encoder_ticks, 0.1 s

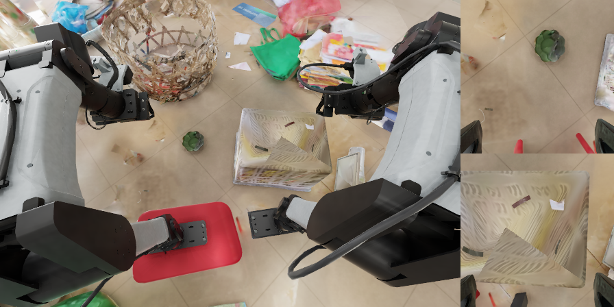R joints -39 78 80 -75 -13 -26, 240 -312 460, 37 0 -93, -18 -98 -7, 85. L joints 12 85 81 -68 10 14, 317 212 435, 34 -10 -93, -6 -99 8, 82. Camera 0 0 850, 38 -6 -92, -14 -99 1
1609,2932,2962,1192,1896,1758,85,2189,3010,2973,1270,2161,2206,82

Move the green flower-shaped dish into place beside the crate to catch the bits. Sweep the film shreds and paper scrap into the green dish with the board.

1475,3017,2901,1253,1851,1621,78,2202,3120,2918,1362,2223,2244,73
